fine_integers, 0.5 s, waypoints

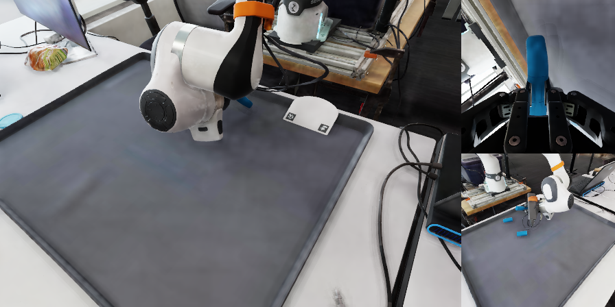R 378 -3 49, -86 -20 -47, 51 -41 -76, 18. Camera 892 379 474, -54 -44 -72, -57 82 -6
37848,-330,4900,-19291,-14142,13303,1757

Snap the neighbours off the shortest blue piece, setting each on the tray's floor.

38662,-1260,2784,-21168,-12568,14317,7
